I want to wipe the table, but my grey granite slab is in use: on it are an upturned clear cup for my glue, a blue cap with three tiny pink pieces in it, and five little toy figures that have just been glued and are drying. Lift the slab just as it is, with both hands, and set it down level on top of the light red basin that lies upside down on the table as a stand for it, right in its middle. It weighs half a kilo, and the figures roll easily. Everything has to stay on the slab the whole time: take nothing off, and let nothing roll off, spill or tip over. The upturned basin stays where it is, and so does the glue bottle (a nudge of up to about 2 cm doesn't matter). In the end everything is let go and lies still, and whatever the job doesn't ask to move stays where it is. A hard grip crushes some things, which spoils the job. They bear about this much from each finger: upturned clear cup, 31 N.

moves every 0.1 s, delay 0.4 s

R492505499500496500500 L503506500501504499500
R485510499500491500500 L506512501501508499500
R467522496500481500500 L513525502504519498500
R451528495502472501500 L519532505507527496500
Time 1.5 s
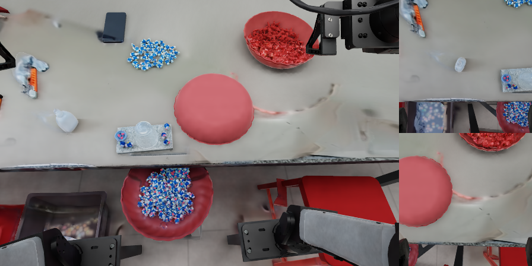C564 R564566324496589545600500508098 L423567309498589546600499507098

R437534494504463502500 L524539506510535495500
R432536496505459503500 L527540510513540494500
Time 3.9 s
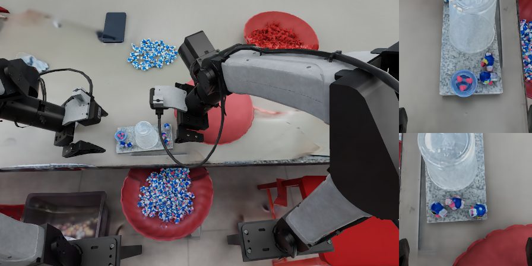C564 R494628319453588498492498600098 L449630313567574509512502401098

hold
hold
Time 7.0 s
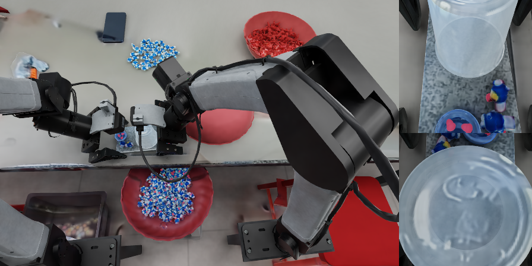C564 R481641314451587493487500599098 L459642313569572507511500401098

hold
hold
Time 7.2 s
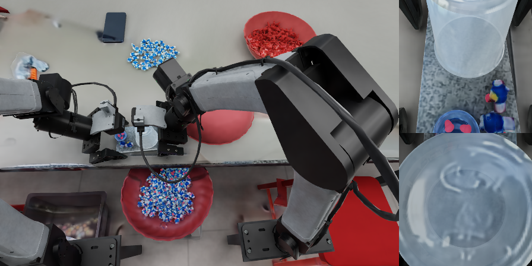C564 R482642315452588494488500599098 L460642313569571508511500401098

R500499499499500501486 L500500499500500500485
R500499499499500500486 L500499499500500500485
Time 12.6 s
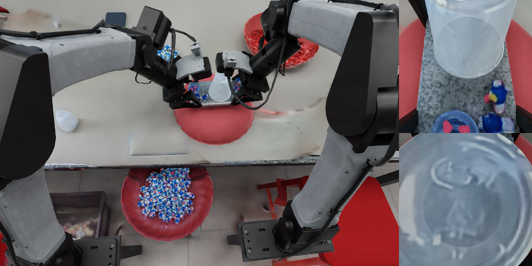C564 R530625342452587494488500599072 L508625340569572508512499401073

R498514494496500501490 L498513497
R498515494496500501490 L498514496
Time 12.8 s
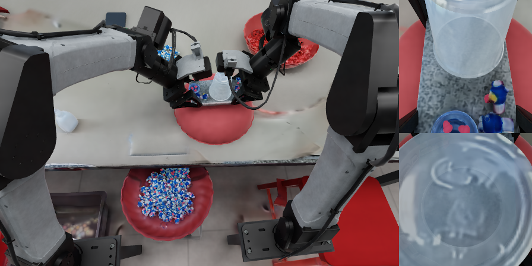C564 R530625343452588496488499599072 L508625341569572508512501401073

R497515493496500501490 L498514495497500500490
R497515493496500501490 L498514494497500500490
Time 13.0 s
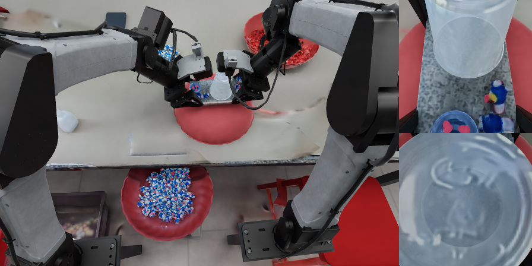C564 R531625344452588497489498599072 L509625341570571509511502401073

R497514493496500501490 L498514494497500500490
R496513492496499501490 L499512493497500500490
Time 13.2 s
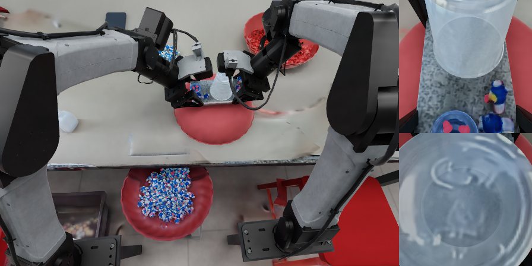C564 R531626344452588497489497599072 L509626342570571509511502401073

R496512492496499501490 L499511493497500500490
R496511492496499501490 L498510493497500500490
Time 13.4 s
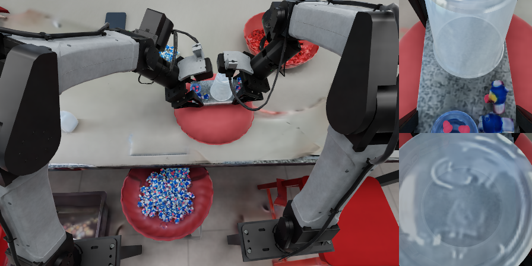C564 R531627344452588497489497599072 L509627342570571509511502401073

R496511492496499501490 L498510493497500500490
R496510492496499501490 L498510493496500500490
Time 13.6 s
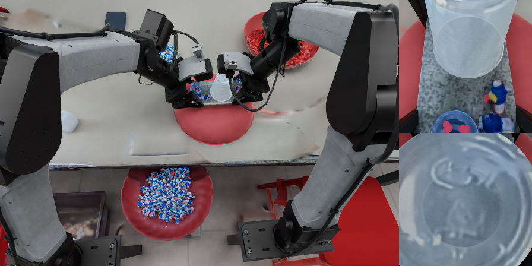C564 R531627344452588497489497599072 L509627342570571509511502401073

R497509492496500501490 L498508493497500500490
R497505494497500501490 L499505495
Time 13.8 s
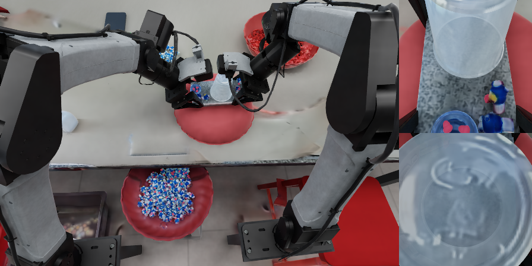C564 R531627344452588497489497599072 L509627342570571509511502401073

R497502496 L499502497
R497502496 L499502497
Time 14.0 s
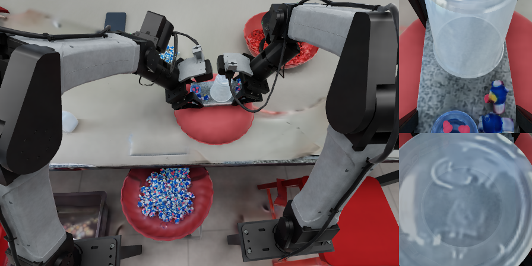C564 R531628344452588497489497599072 L509628342570571509511502401073

R497502496 L499502497
R498502496 L499502497
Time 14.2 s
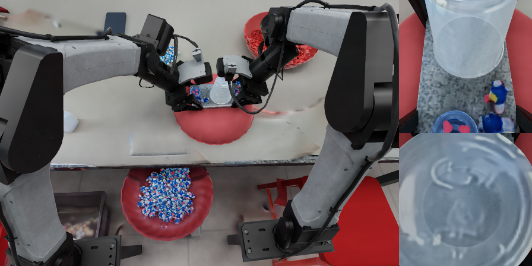C564 R531629343452588496489499599072 L509629341569571508511501401073

R498502496 L499502497
R498502496 L499502497
R498502496 L499502497
R498502496 L499502497
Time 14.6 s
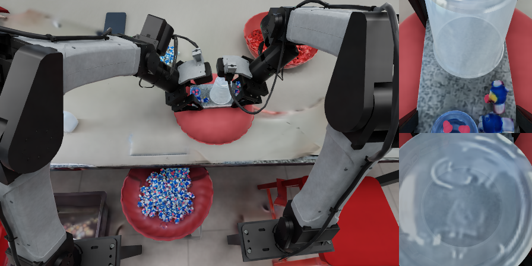C564 R531629343452588496489499599072 L509629341570571508511501401073

R498502496 L499502497
R498502496 L499502497
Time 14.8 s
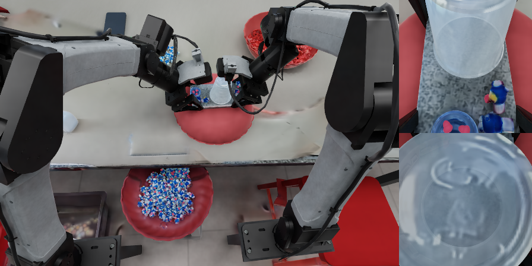C564 R531629343452588496489499599072 L509629341570571509511501401073

R498502496498500500528 L499502497498500501526
R498502496498500501528 L499502497498500501526
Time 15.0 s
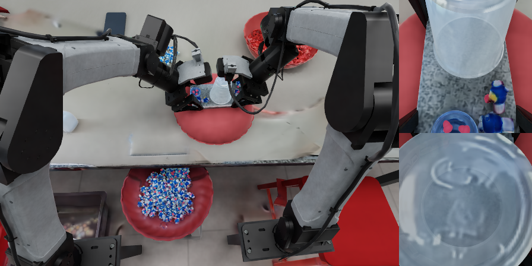C564 R531629343452588496489499599072 L509629341570571509511501401073

R499502497498500500520 L499501498499501501519
R507501504500501497500
R509502506501502496500
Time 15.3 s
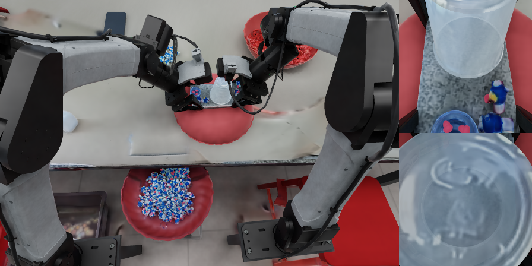C564 R531630343452587496489499599075 L509629341570571508512500401075

R509501506501502496500
R513499508501501496500 L497497502
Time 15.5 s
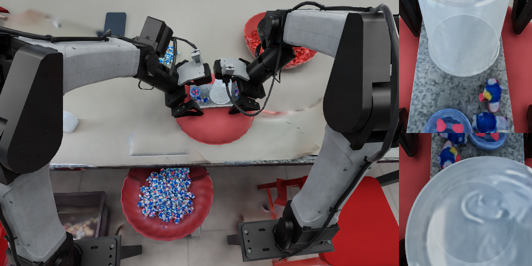C564 R528630341449586493487501599097 L509630340570571507512498401097

R516496509501501496500 L495495503
R524492510502501496500 L488492503
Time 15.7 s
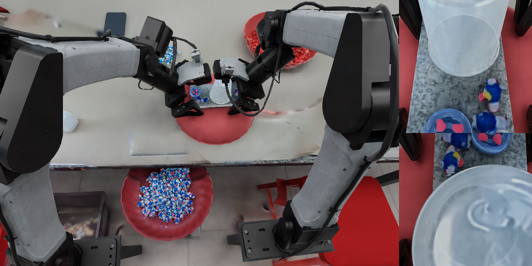C564 R528630341448585492487501599098 L509630340570571507512498401097

R528488508502501497500 L481488503
R531482506 L475481503
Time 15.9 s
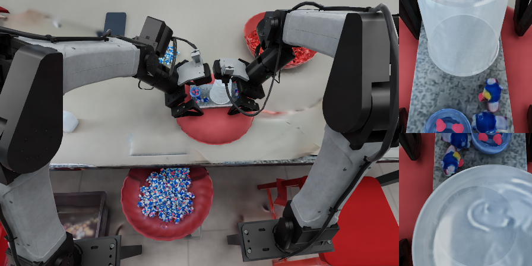C564 R528630341449585492487501599098 L509630340570571507512498401097

R531477504 L472474502
R529473502 L477463501504500499500
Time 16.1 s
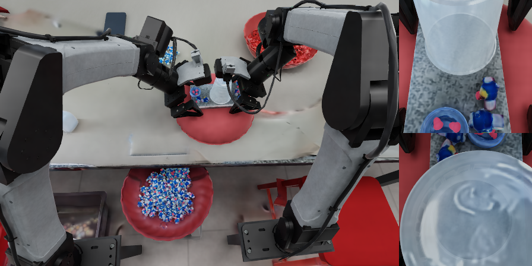C564 R530629342450586492487502599098 L509630339570571506511497401097

R526470500 L484454501506501498500
R517479497 L493458503507502497500
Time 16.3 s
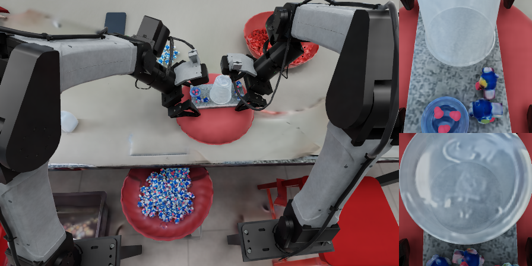C564 R534627343450586493489501599098 L506630339569572505511496401097

R509489495498498499500 L498467504507502497500
R504498493497498499500 L500477503506502497500
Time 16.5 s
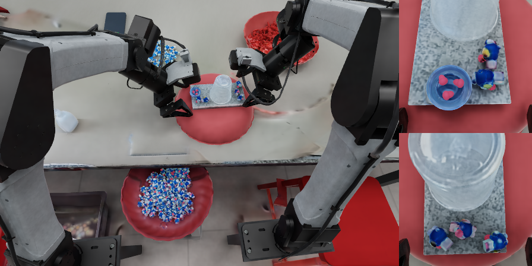C564 R539624345450587495490500599098 L501630339568573504513493401097

R503499496 L501482503506501497500
R503498499 L501481505506501497500
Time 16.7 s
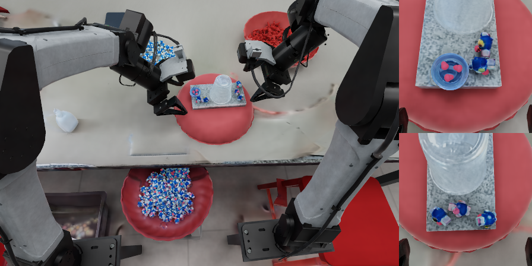C564 R543619346450587496490499599098 L498626339567574504513493401097

R503498501 L502481505506501497500
R502498501 L502482505506501497500
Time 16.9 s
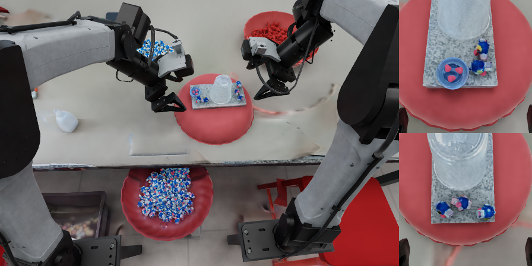C564 R543618345450586495489500599098 L497623338567574504513494401097

R502499501 L502485505505501497500
L501491505503500498500
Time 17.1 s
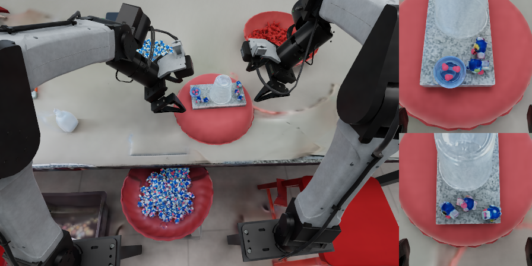C564 R543618344450586493488501599098 L497623338567574504512494401097

L501496504
L501500502
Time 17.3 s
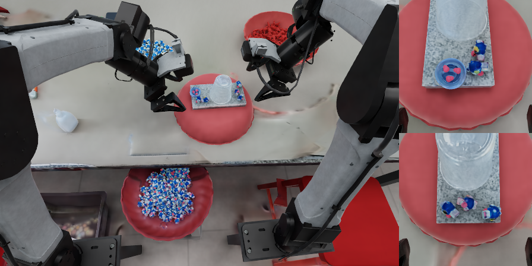C564 R544618344450587493488501599098 L497622338568573505512495401097

hold
hold
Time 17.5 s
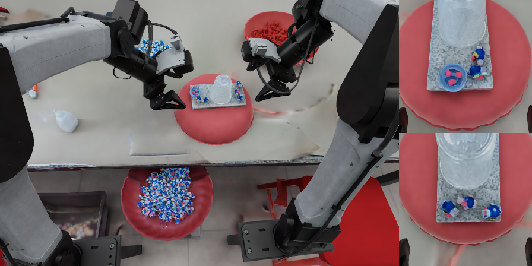C564 R544618344451587493487501599098 L497619339569572506511498401097

hold
hold
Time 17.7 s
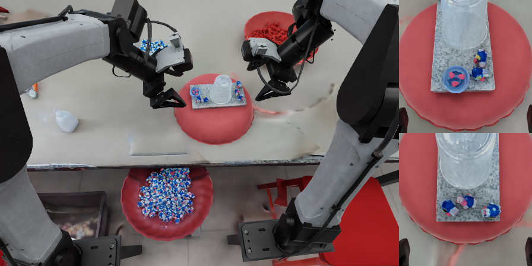C564 R544618345451587493487501599098 L498619339569572507511498401097

hold
hold
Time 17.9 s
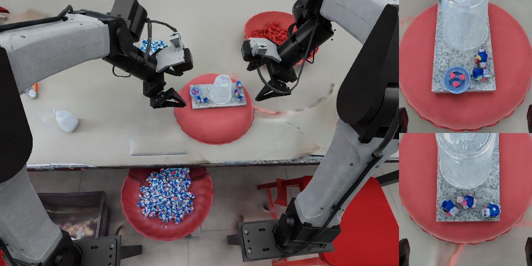C564 R544618345451587493487501599098 L498618339569572507511499401097

hold
hold
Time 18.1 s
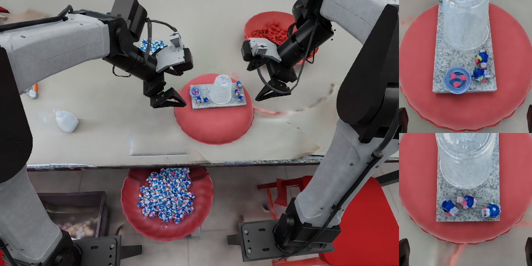C564 R544618345451587493487501599098 L498618340570571507511499401097

hold
hold
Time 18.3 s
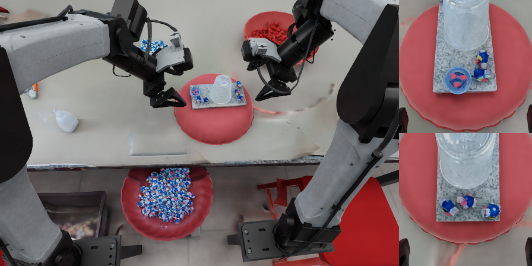C564 R544618345451587493487501599098 L498618340570571507511499401097

hold
hold
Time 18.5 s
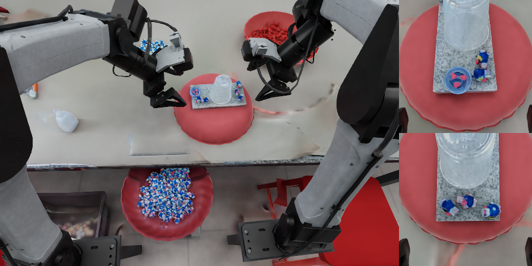C564 R544618345451587493487501599098 L498618340570571507511499401097

hold
hold
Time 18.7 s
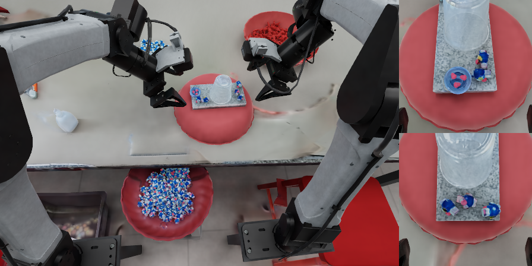C564 R544618345451587493487501599098 L498618340570571507511499401097

hold
hold
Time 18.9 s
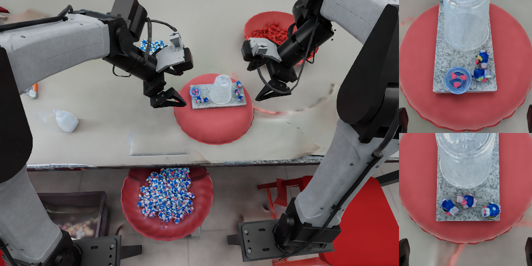C564 R544618345451587493487501599098 L498618340570571507512499401097

done
